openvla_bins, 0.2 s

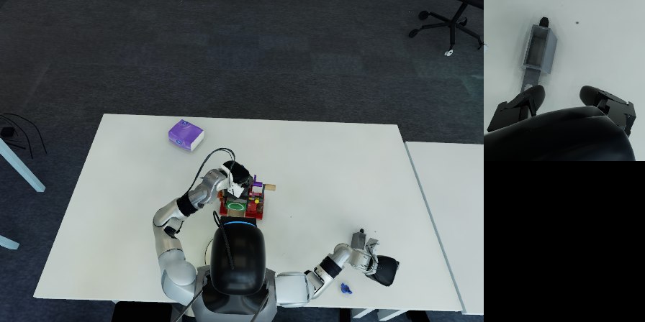R 450 335 996, 15 10 98, 98 11 -16, 43, tips -16 58 131, -17 109 128, -50 43 60. L -13 107 962, 1 74 67, 79 -41 45, 17, tips 5 70 123, 8 94 129, 45 40 55. Camera 1053, 3 -56 -83

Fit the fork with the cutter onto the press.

128 128 128 128 128 128 130 128 128 128 128 128 128 128 128 128 127 129 130 128 131 126 0 128 128 128 128 128 128 128 128 128
